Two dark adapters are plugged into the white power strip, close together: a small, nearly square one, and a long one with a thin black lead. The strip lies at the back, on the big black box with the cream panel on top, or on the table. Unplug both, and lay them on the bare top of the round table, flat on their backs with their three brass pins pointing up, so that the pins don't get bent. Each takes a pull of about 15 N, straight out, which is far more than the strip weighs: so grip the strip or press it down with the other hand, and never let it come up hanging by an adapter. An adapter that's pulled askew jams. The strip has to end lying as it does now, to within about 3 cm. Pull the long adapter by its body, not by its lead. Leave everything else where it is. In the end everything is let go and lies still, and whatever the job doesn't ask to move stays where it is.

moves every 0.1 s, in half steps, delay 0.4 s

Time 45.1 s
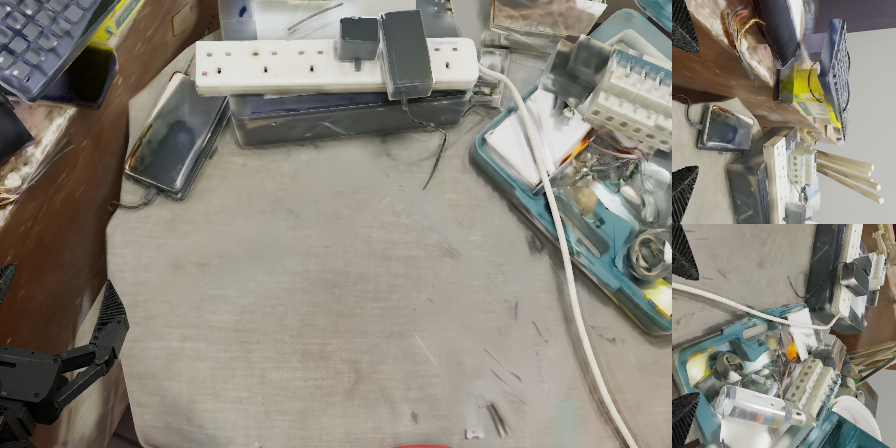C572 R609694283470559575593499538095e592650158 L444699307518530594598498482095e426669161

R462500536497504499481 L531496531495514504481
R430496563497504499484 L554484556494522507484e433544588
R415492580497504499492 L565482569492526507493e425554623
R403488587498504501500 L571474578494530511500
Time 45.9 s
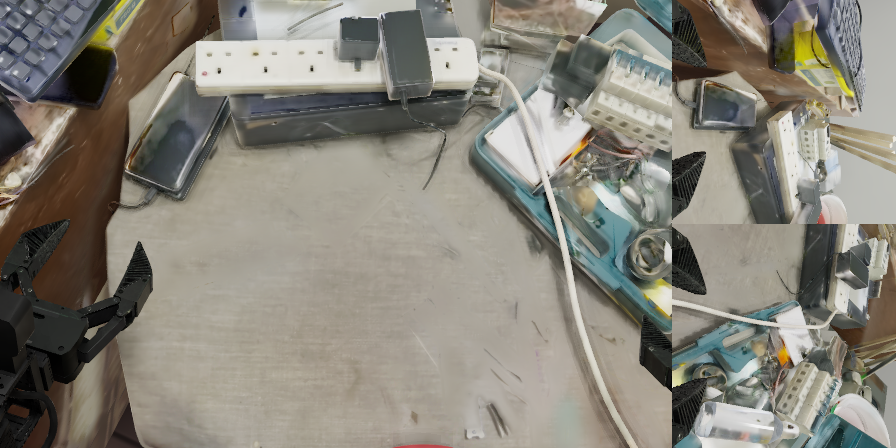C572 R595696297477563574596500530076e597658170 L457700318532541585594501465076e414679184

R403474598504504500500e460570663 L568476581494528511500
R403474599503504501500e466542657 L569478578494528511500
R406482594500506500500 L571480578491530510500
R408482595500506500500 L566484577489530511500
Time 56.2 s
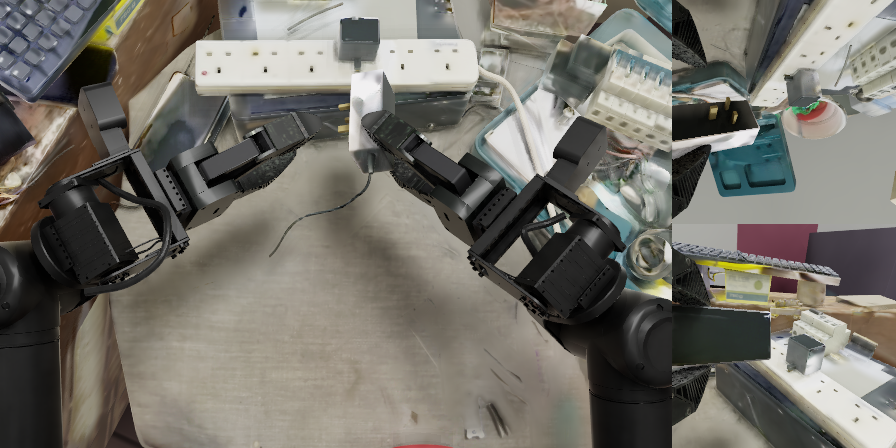C572 R519688335435536567532593481050e579685214 L509688334580525554525403508076e440689225

R492504479491500521490 L503502473485488484500
R496500491496500512490e515494490 L503498486495494491500
Re519492495 L502500495e495500491
Le489500500
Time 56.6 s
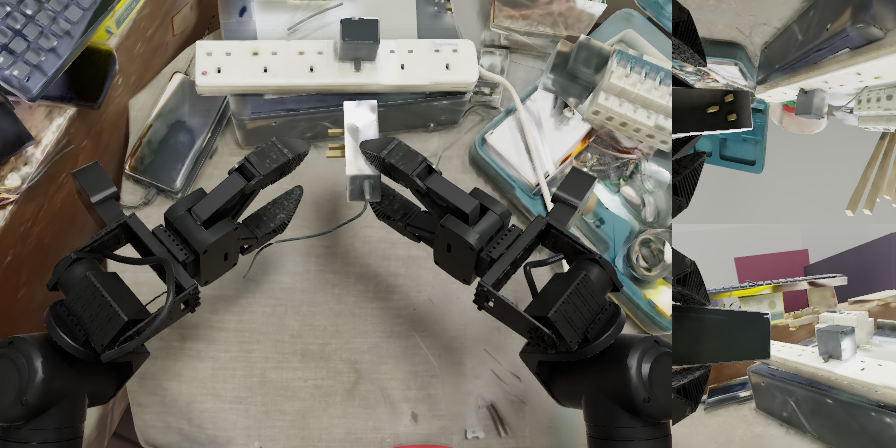C572 R516688328428524565506596472050e580685206 L508688326575520563503404527076e441691208

R499496498
R499494498
R500496500
hold
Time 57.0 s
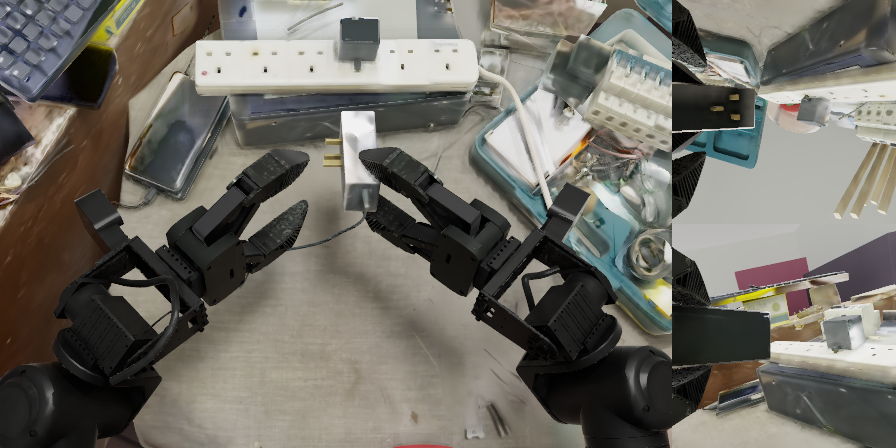C572 R516689326427521564502596471050e581684204 L509688325574519565499404529076e441691203

hold
hold
hold
L517504517
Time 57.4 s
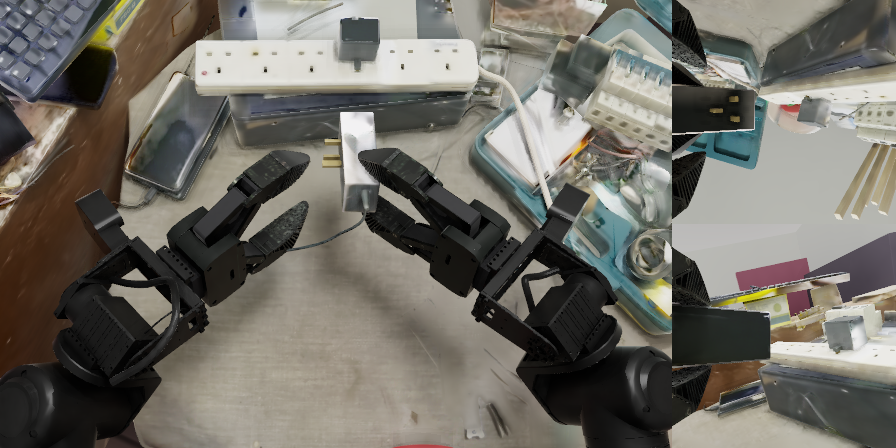C572 R516688326426521564501596471050e581684204 L509688325574519565499404529076e440691204

L535508534
L547510540e490502551
Re517494500 L547510538e480502553
Re519492499 L538512526
R499500496 L529508519
L516504513e476498526
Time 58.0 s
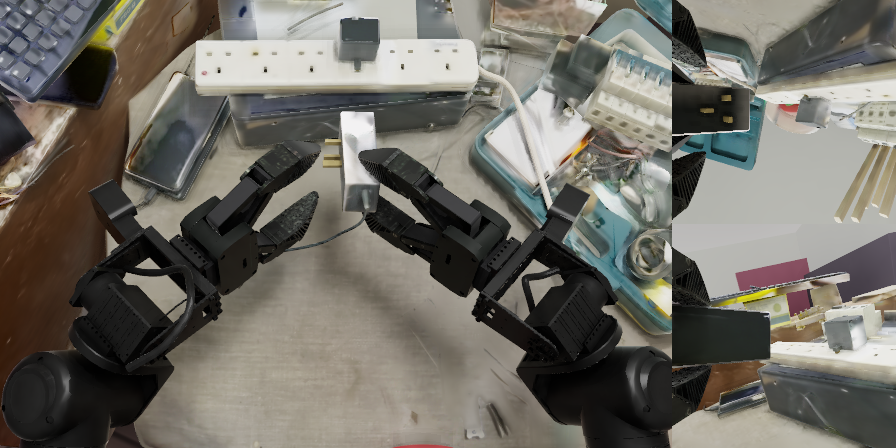C572 R516688326426521564501596471050e581684204 L514689330573518566497404529076e441691208

L509502507e462496523
L504504500501502504460
L506500498501502502460
L502500499500502500460
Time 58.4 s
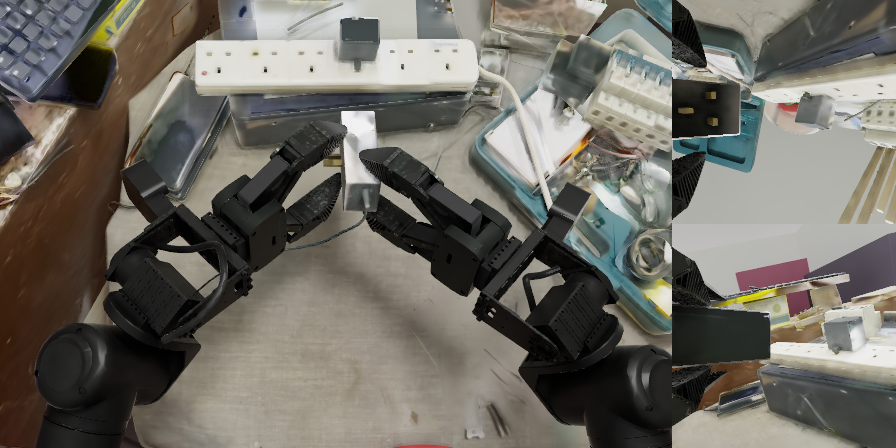C572 R516688326426521564501596471050e583683205 L519690334574518565498404529076e439691214

L500502500500500500460
L500500500500500500460
L500500500500500500460
L500500500500500500460
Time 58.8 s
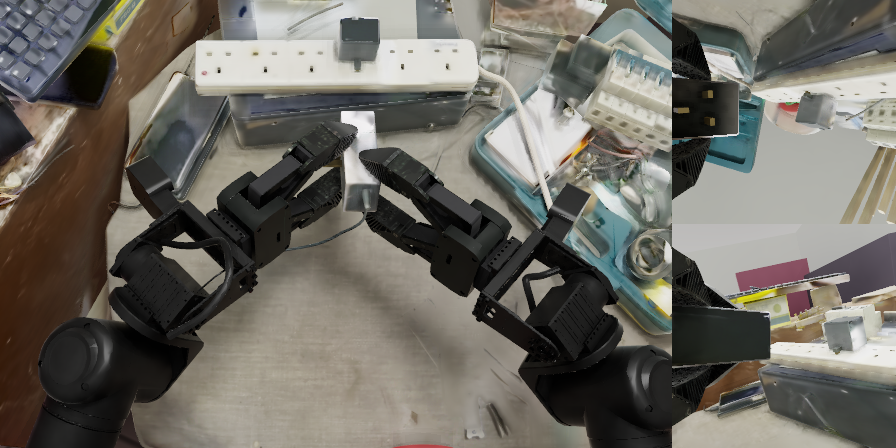C572 R516688326426521565501596471050e583683204 L520691335574519565499404529050e435691216

R500502500500500500520
R500502500500500500520
R500502500499500498518
R500502500499500498508
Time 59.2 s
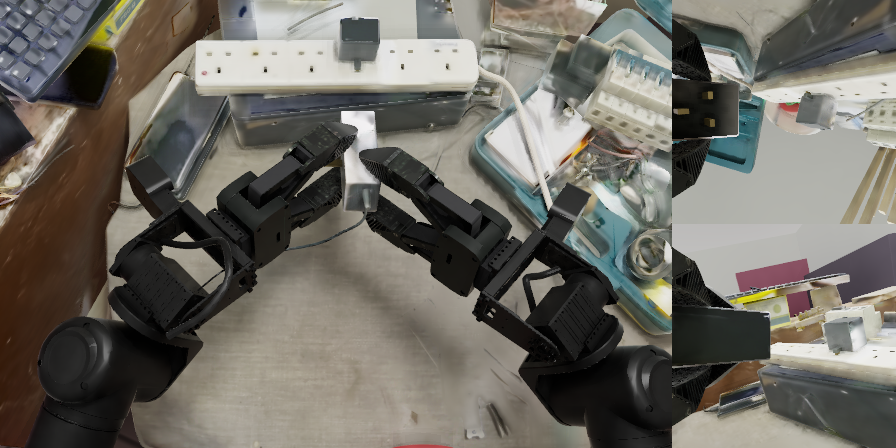C572 R516688326426521565501596471050e583683204 L520691335574519565499404529050e435691217

hold
hold
hold
hold
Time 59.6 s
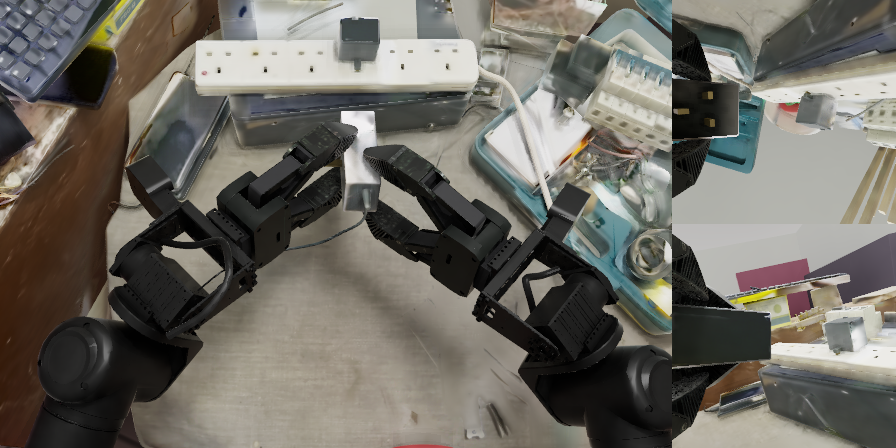C572 R516688326426521564501596471069e583683204 L520691335574519565499404529050e435691217

R515498490502500493500 L495504498502504512490
R533494479503498486500 L489508494506508521490
R550492474504498473500e550472481 L482506492513512534490e432486535
R556490472506496466500 L477510492517516543490e420480544
R540490493507496463500 L477510490519518549490
R523494515506496461500 L477506490518518547490
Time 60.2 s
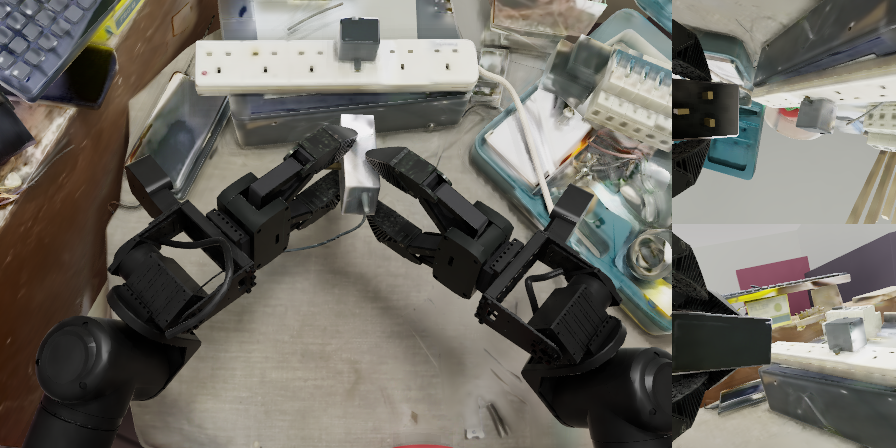C572 R518688324427523564506596472069e586682203 L519692334574524563507404528050e431690219

R503490535507494463500 L477508490519518544490
R494488545507494463500 L476512492520516546490
R492488550509494462500 L477518490518516547490
R490488553510494464500 L479518489517518545490
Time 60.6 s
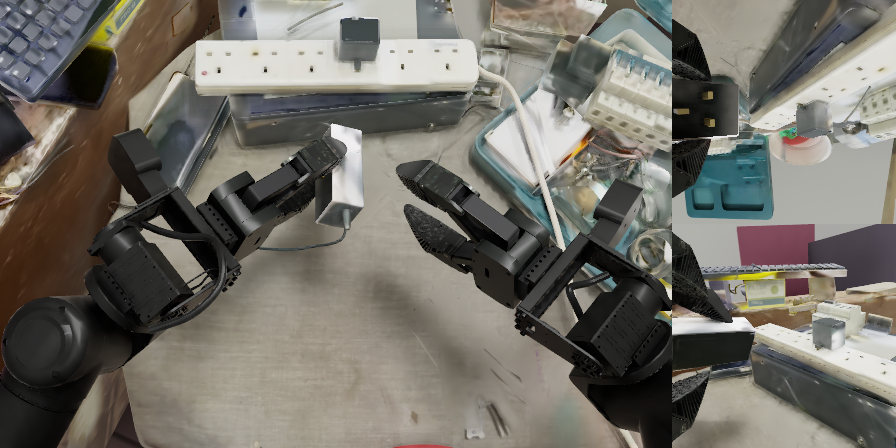C572 R526687322433538564528593474069e594678203 L515696332571539559536408517050e421687225

R490488553510494464500 L476524492517518545490
R489488554510494464500 L476526492518516547490
R489488554509494462500 L475530490516516547490
R489488554507494463500 L479530489515518545490
